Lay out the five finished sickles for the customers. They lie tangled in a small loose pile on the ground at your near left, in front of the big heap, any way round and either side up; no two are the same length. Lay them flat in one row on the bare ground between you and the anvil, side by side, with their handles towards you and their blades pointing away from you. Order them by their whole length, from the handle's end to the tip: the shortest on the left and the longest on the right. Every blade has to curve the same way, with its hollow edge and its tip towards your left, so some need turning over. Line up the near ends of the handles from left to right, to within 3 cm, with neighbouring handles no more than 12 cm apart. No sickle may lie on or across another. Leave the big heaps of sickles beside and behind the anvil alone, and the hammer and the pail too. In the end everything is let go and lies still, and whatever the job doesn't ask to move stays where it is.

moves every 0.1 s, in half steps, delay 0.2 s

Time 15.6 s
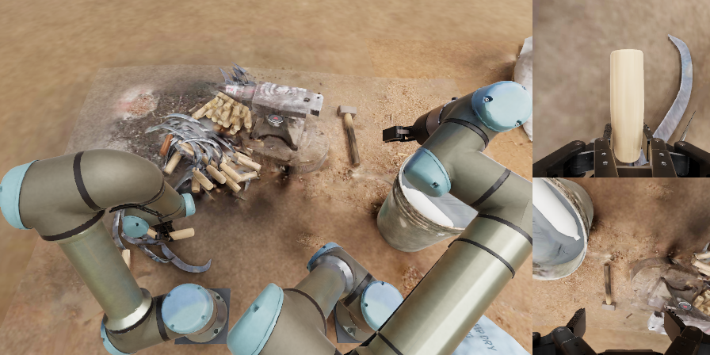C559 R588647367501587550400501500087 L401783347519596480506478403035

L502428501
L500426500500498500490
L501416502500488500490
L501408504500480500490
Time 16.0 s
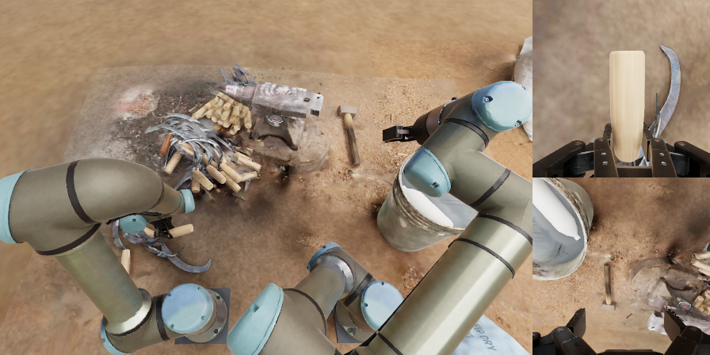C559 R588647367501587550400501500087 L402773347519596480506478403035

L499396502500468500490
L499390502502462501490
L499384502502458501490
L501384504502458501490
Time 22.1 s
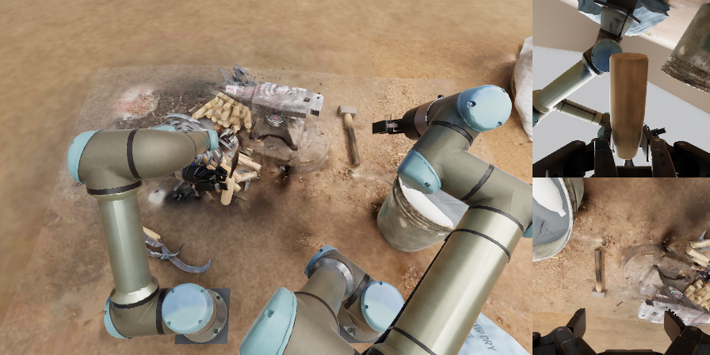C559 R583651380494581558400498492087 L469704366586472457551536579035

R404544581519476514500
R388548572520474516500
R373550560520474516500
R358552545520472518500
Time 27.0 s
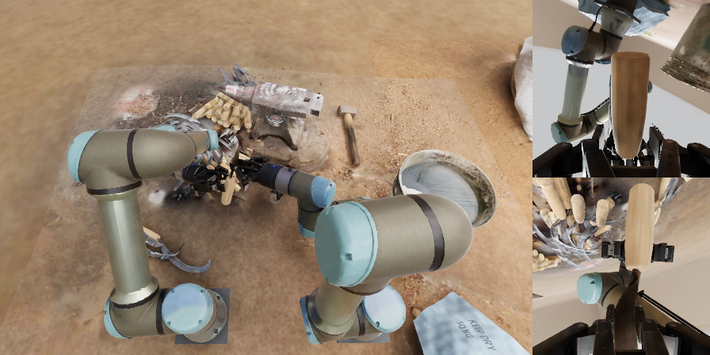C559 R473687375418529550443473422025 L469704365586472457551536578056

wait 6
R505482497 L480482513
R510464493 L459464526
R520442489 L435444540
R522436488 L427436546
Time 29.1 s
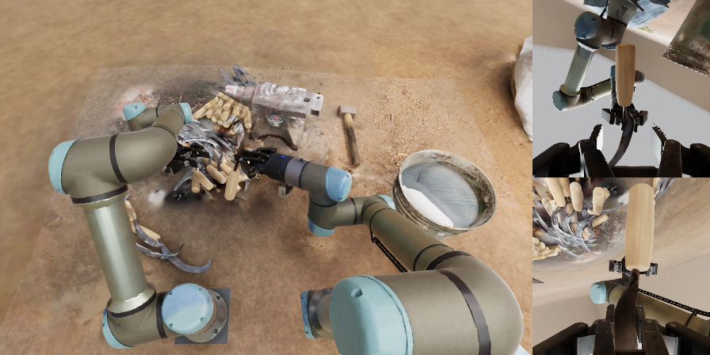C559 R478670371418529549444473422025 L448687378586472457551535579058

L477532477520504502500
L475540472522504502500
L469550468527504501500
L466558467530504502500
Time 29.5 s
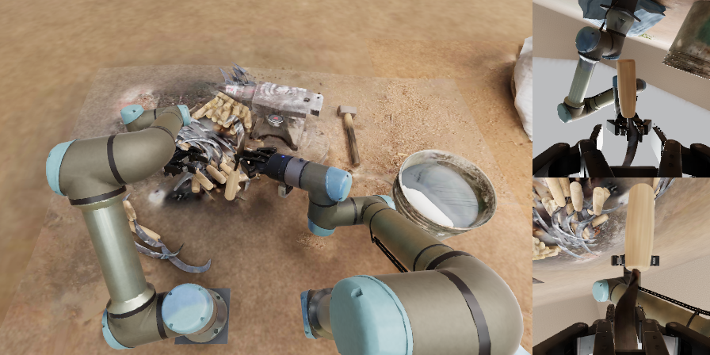C559 R478670371418529549443473422025 L445693374585478452552526581058

L459566468536506504500
L455572467538508507500
L451582467540508507500
L449588469541508510500
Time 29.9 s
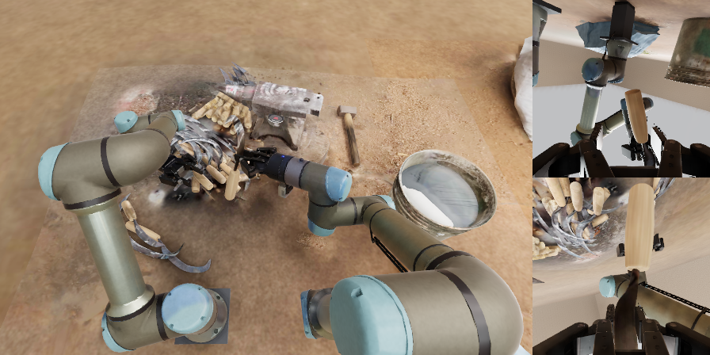C559 R478670371418529549443473422025 L439704369584489447554512583058

L446594472544508513500
L440598477546508515500
L435602481545510517500
L429602488546510519500
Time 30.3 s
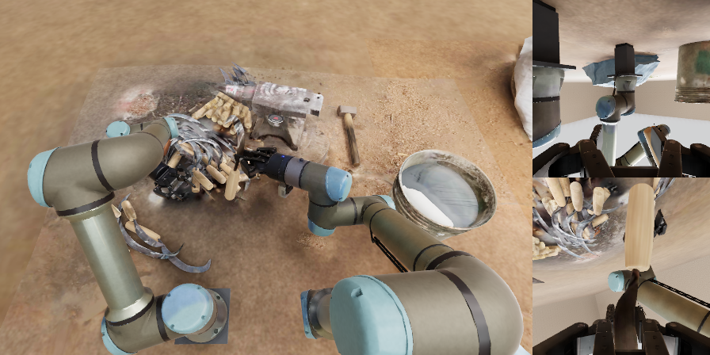C559 R478670371418529549443473422025 L430721364581509442559494581058

L427602494546510521500
L421600500547508524500
L417598506544508527500
L412590510546506530500
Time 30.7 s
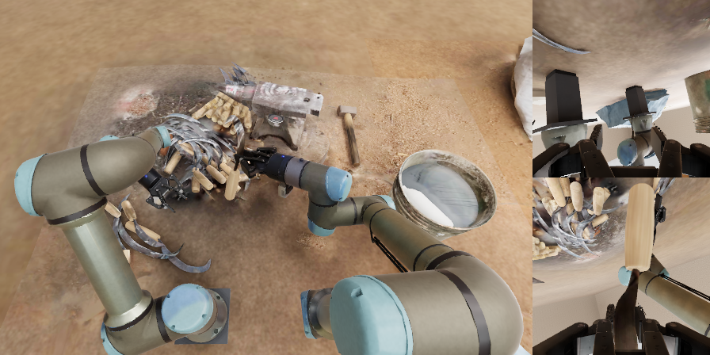C559 R478670371418529549443473422025 L417741362574536444565479573058

L408584516543506531500
L403574520543506533500
L402566524540504534500
L400556524538502534500
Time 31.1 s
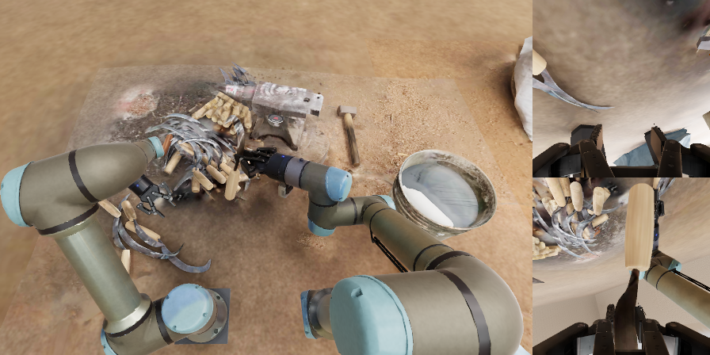C559 R478670371418529549443473422025 L401758364562564455573473563058

L399546525536502533500
L399536525534502535500
L404524525532500534500
L407516521530498533500
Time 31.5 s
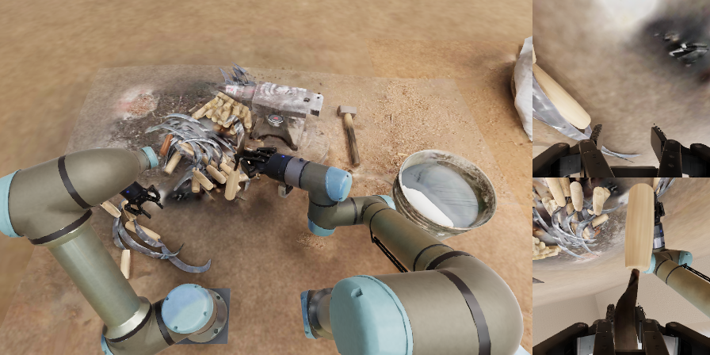C559 R478670371418529549443473422025 L381769369543587475581476554058

L409508520529498531500
L414500517527496530500
L421494515523496527500
L430490511520496524500
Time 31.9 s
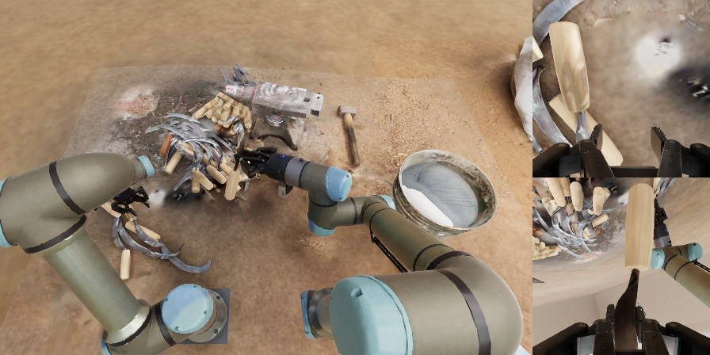C559 R478670371418529549443473422025 L366772373526596490584482551058

L440490508517496521500
L449488504514496518500
L457488504510498515500
L468488503509498511500
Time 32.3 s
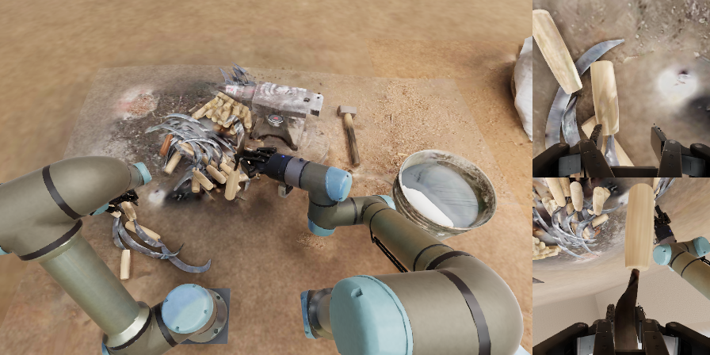C559 R478670371418529549443473422025 L354771375512599503585489551058

L481492501507498506500
L490494499
L496496501
L496496501
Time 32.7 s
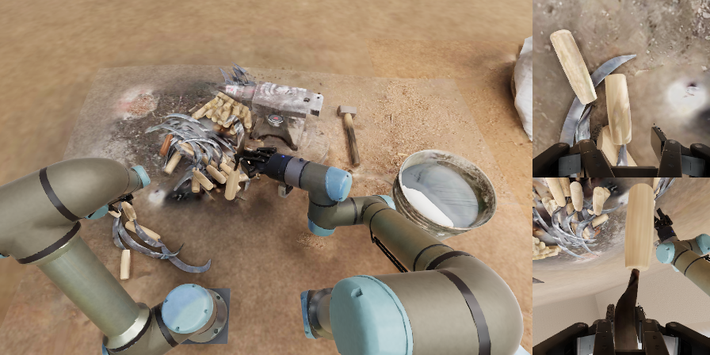C559 R478670371418529549443473422025 L349770375506600508585491552058

L498496501
L498496501
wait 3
R501508504494502500490
R499536516482506497490
R500576531466510495490
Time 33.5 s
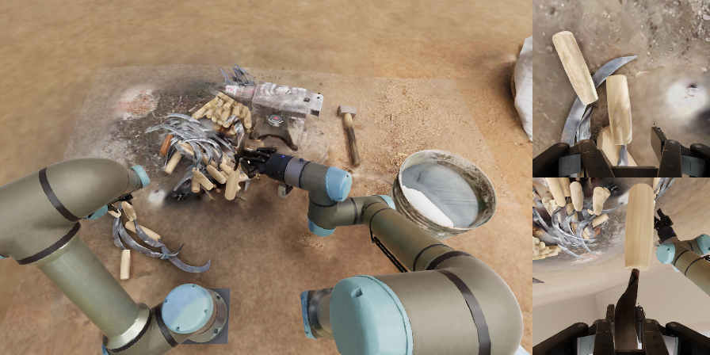C559 R478670371418529549443473422025 L349769375505600508585491552058

R499622541449514490490
R501662540435516486490
R503696526424520481490
R510722503418522473490
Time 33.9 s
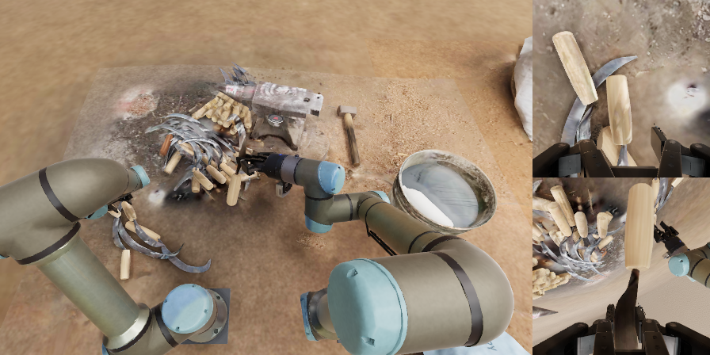C559 R478686377423544546437458435025 L349769375505600508585491552058

R517734476416522466490
R527736447416518458490
R537726419419516454490
R545704399424514452490
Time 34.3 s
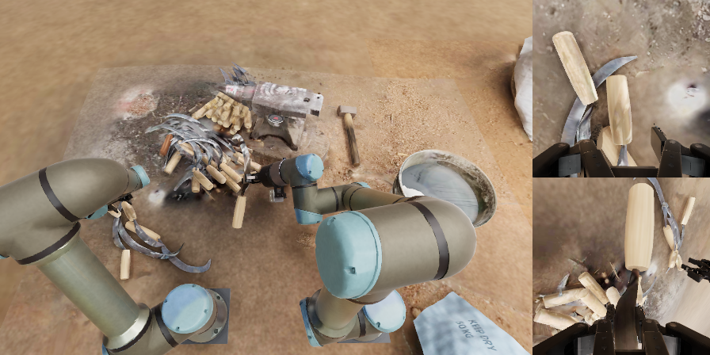C559 R481726377440576524421447470025 L349769375505600508585491552058

R553676388433510452490
R554642391440506454490
R553608403451502459490
R543574423466500467490
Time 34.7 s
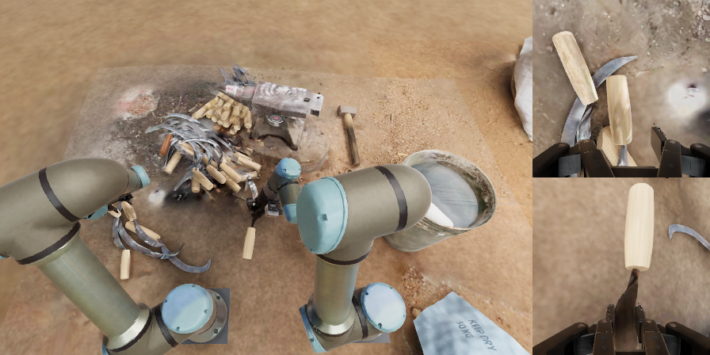C559 R490762359467594487406467499025 L349769375505600508585491552058

R526544451479498479490
R510520478490500491490
R502506494
hold
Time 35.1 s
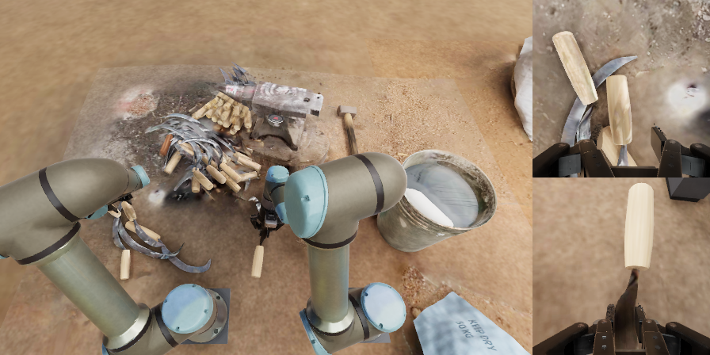C559 R497775347485593468401485504025 L349769375505600508585491552058

hold
hold
R501512498 L501512498503498511500
R501522498 L504524495505496520500
R501518498 L505522495506498516500
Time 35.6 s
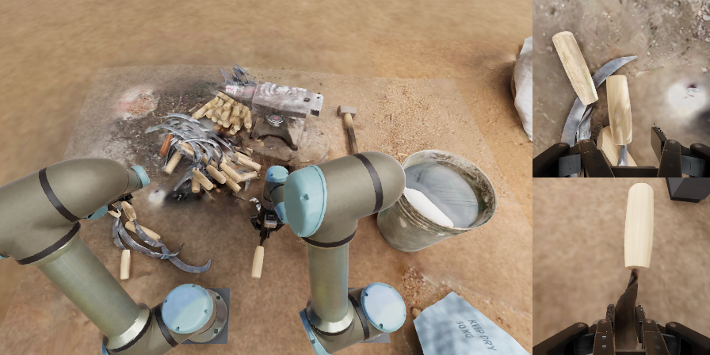C559 R497775347485593467401486505025 L349769375505600508585492552058

R501514498501500498490 L505524495504498516500
R501514498 L505528495507498519500
R501518498499500496490 L508536494507494525500
R501512498 L505526495506496516500
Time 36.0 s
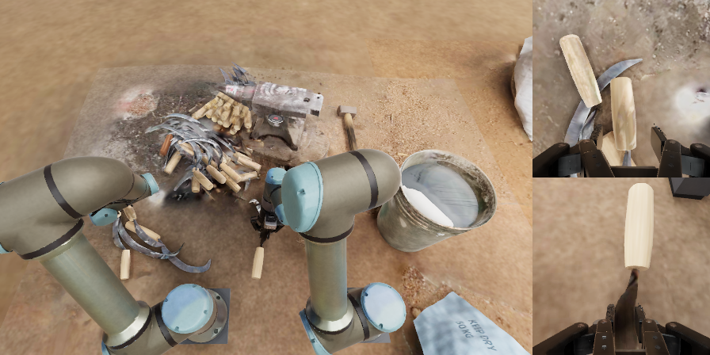C559 R497778346485593467401486505025 L349773375493599512584500554058

R498514499 L505524495504496516500
R500520500 L506528493505496518500
R500520500 L508528494505498518500
R500520500499500498490 L503526497503498511500
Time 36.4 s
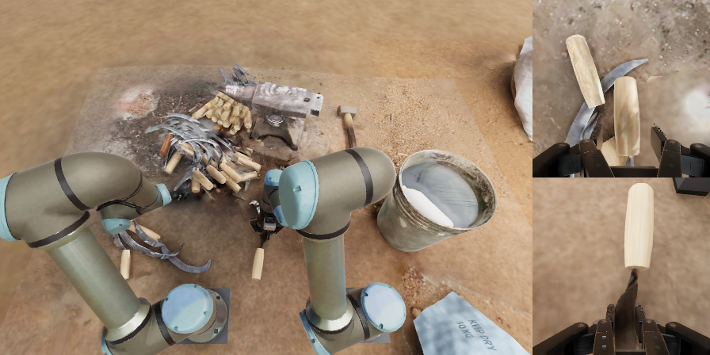C559 R497781346487593467401488505025 L349777374480597516582508556058

R500522500 L499528502502500507500
R500518500 L498534501
R500508500 L497532503
L495530503
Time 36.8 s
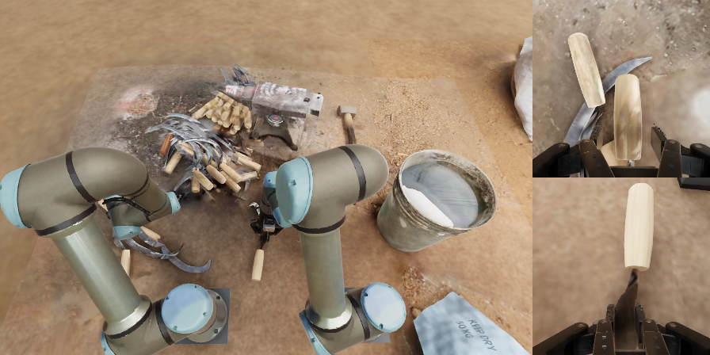C559 R497785346488593466401489505025 L349782374472594518581513558058

L493530504
L496522501
L500510500
R500500500500500500517 L502504499500500500460
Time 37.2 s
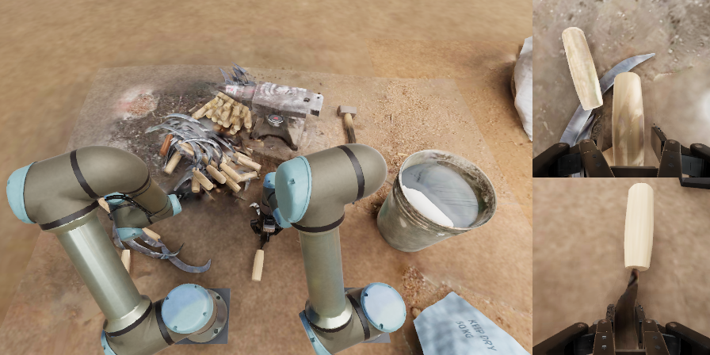C559 R497786346488593466401489505025 L348787375472594518581513558058

R500500500500500500517 L502504499498500499460
R500500500500500500517 L502504499498500499460
R500500500500500500512 L502504499498500499460
L502500501500500500464
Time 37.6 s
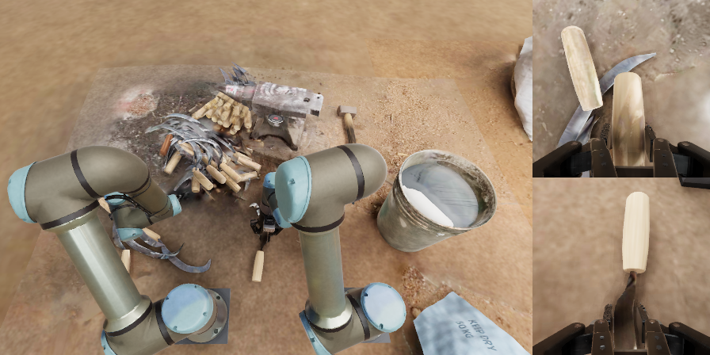C559 R497786346488593466401489505036 L348787375472594518581513558038

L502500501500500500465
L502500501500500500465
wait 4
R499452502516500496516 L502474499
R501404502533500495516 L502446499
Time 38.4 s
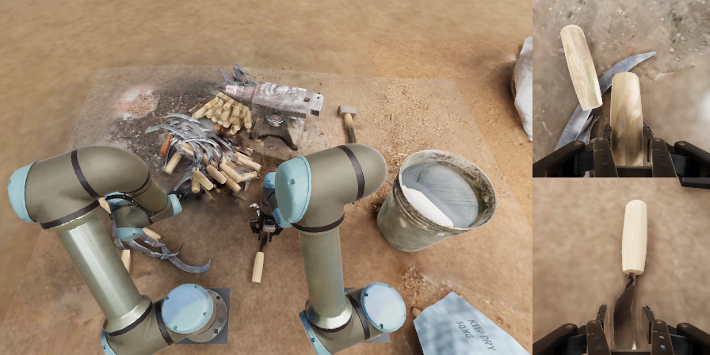C559 R497786346488593466401489505042 L348787375472594518580513558035

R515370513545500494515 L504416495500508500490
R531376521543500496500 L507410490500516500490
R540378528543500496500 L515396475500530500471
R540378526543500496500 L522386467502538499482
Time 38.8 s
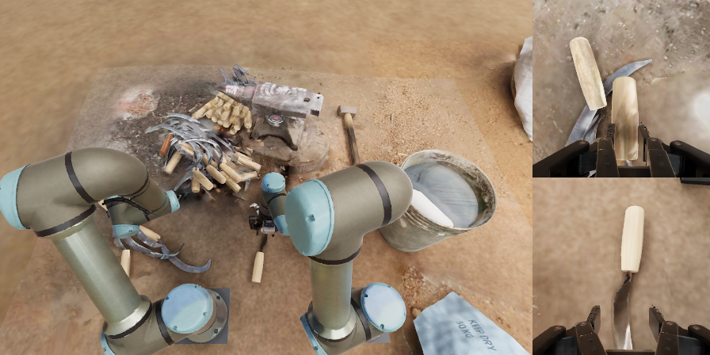C559 R499769347491598485400491503058 L349777374472594518582513556023

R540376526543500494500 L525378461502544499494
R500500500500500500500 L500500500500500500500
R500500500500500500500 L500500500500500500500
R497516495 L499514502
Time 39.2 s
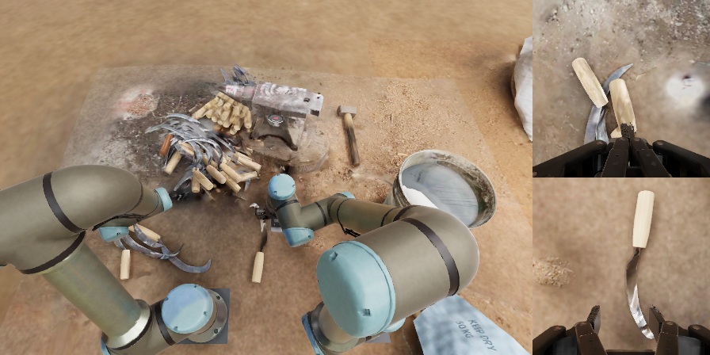C559 R505749352494599510400494501058 L353759369478594524592512537000

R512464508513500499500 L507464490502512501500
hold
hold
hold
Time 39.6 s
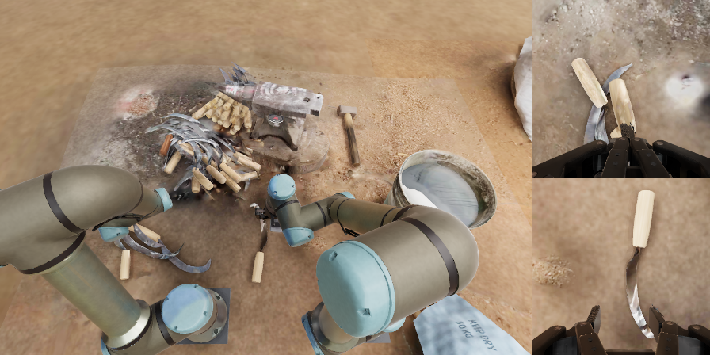C559 R505750352493599509400493501058 L353759369477594524592512537000

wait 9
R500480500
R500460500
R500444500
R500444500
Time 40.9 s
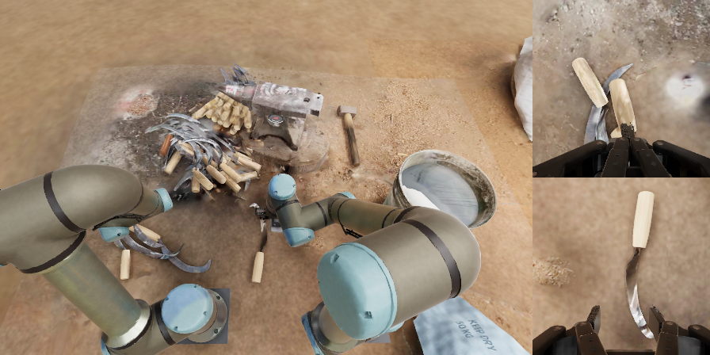C559 R505748352493599509400493501058 L353760369477594524592513538000

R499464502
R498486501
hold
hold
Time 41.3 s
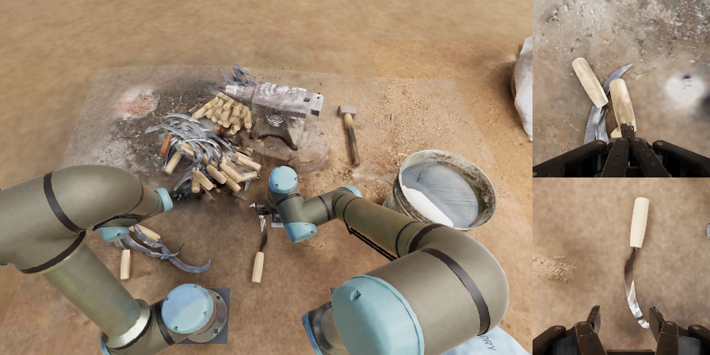C559 R505740352493599510400493501058 L353760369477594524592513538000

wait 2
L497510503501496496540
L495522505502492492540
L492530506503488490540
L492530506502488492540
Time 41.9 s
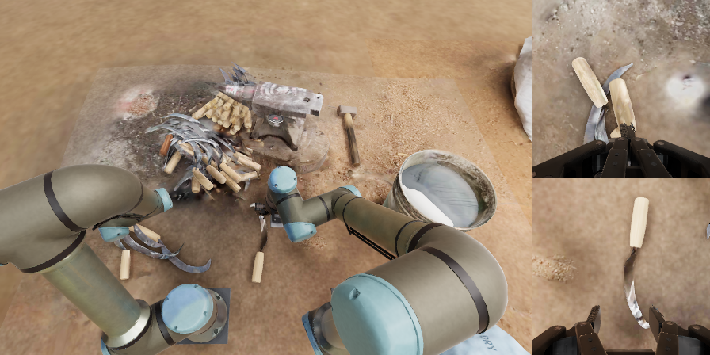C559 R505740352493599509400493501058 L352761369479595524591510540014

L492530506502488492531
L492530506503490490518
L495520503502494494505
L497520503504492495500
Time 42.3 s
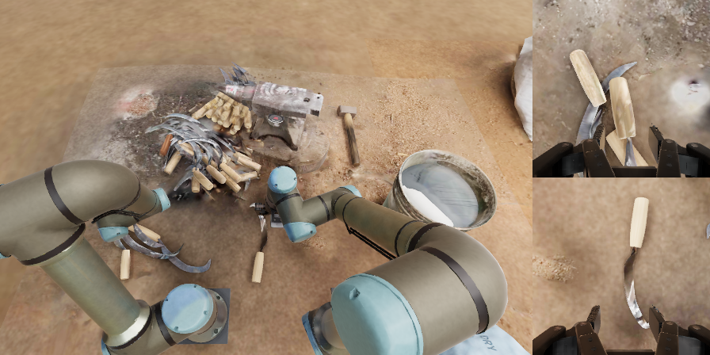C559 R505740352493599509400493501058 L351766370481595524589506546056

L496522505504490495500
L494532507503488490500
L495520505502494494500
L495520503502492494500
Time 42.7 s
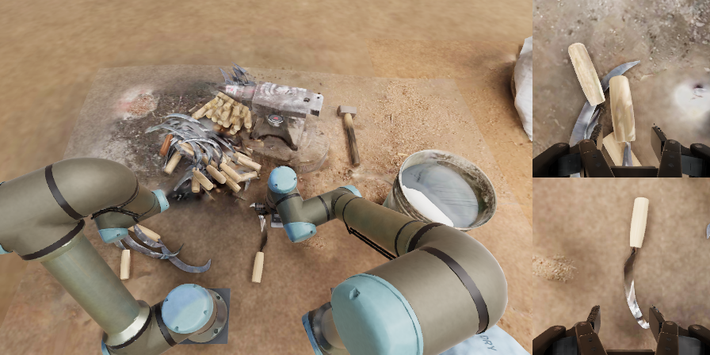C559 R505740352493599509400493501058 L350771371484595525586501551058

L497522503502492492500
L495530505503488490500
L495520503502492494500
L495518503501494496500
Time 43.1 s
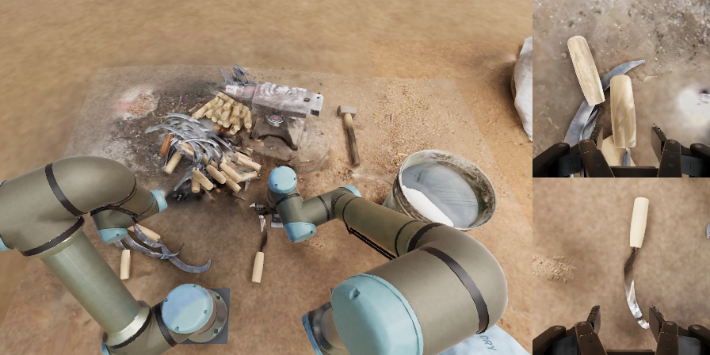C559 R505740352493599509400493501058 L349776372487596525583496556058

L495518505501494496500
L496522505502494494500
L496520505504494495500
L498512501
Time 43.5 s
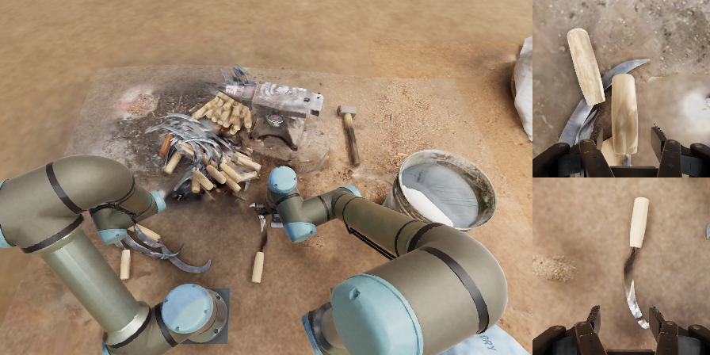C559 R505740352493599509400493501058 L349779373488596525581494559058

L498512501
L499510504500498500500
L499514504
L499512504
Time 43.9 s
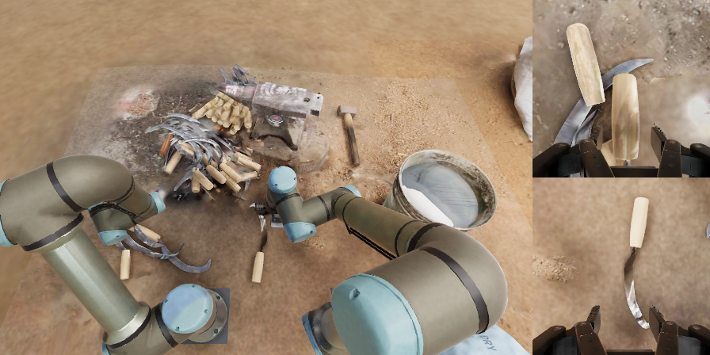C559 R505740352493599509400493501058 L348781373490596526579492561058

L499512504
L499510504
L499510504
L499508504
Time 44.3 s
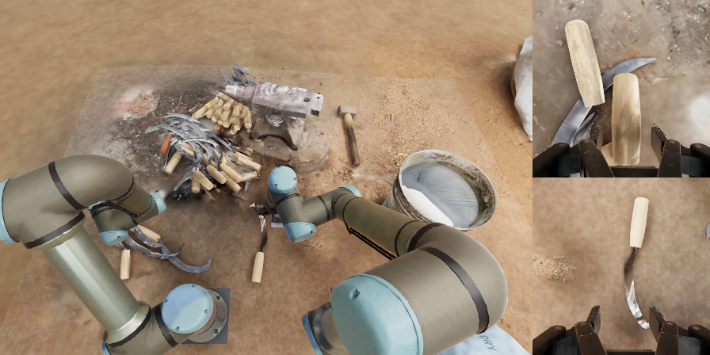C559 R505740352493599509400493501058 L348783374489596526579492561058

L499508504
L499506502
L501506502
L501504502
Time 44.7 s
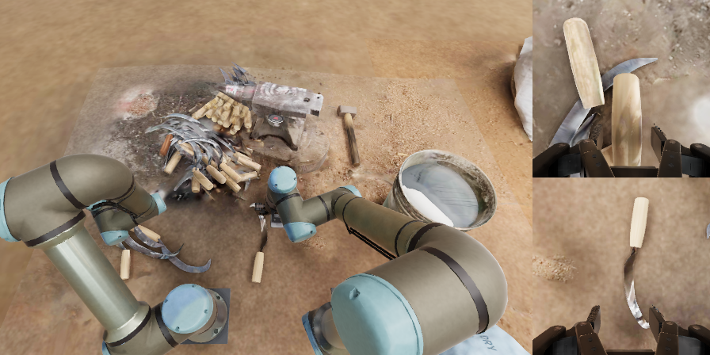C559 R505740352493599509400493501058 L347785374489596526579492561058

L501504502
L499504502
L499506502
L499506502
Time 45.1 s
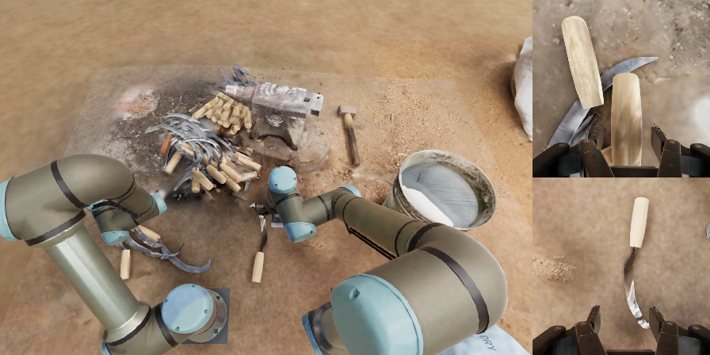C559 R505740352493599509400493501058 L347786374489596526579492561058

L499506502
L499504502
L499504502
L499506502
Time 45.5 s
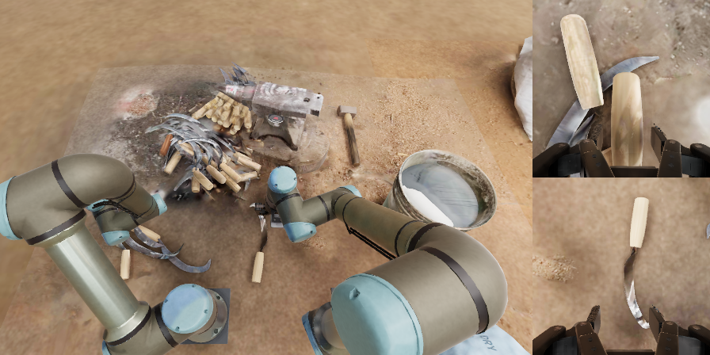C559 R505740352493599509400493501058 L347787375489596526579492561058

L499506502
L501504502
hold
L501500502501500498460
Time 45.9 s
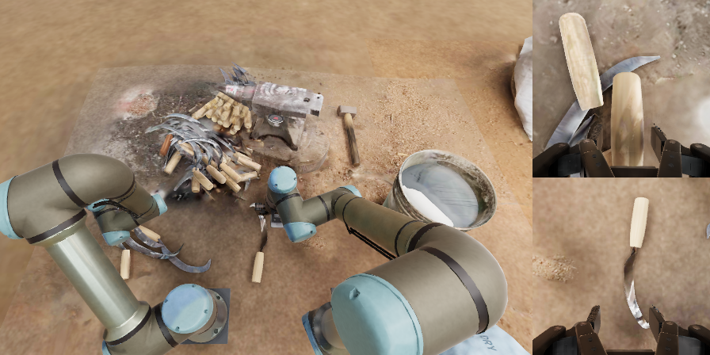C559 R505740352493599509400493501058 L347788375489596526579492561058

L500500500501500498460
L500500500501500498460
L501500498500500500460
L500500500500500500464
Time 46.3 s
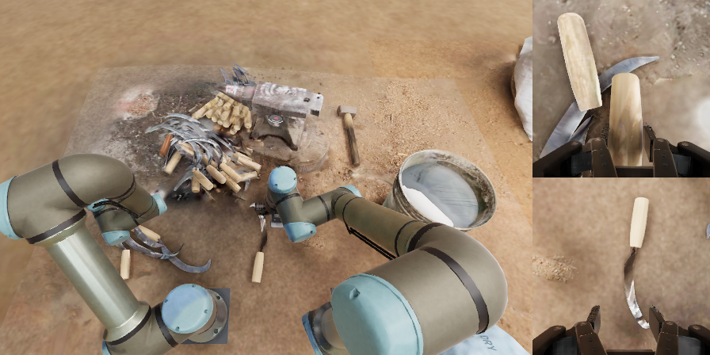C559 R505740352493599509400493501058 L347788375490596527579491561038

L500500500500500500464
L500500500500500500464
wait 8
R516454509 L500474500
R532410519 L500448500
R544374529 L508424486499506502490
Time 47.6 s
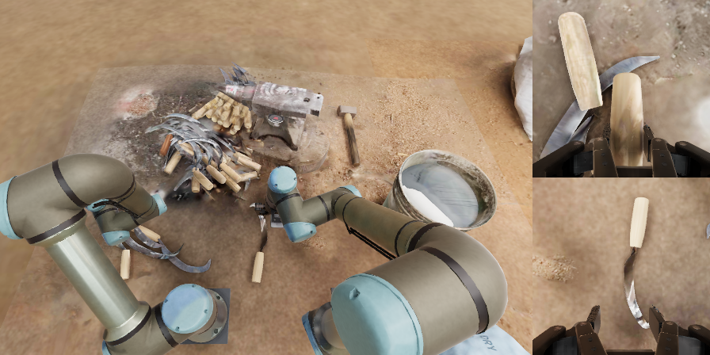C559 R505739352493599509400493501058 L347788375490596526579491561037

R542378527 L519422470499514502490
R542378527 L539420444500530500490
R542378527 L549422429500538500490
R542378527 L554422418500544500490
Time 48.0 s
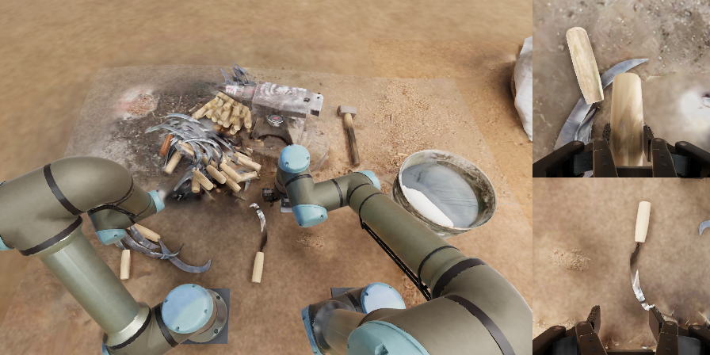C559 R513719356493599509400493501058 L350776371491596526582492556037

R543378525 L554424418502544501490
R535394522 L547434428502538501490
R532410519 L542444439502532501490
R518450511 L522468467500518500490
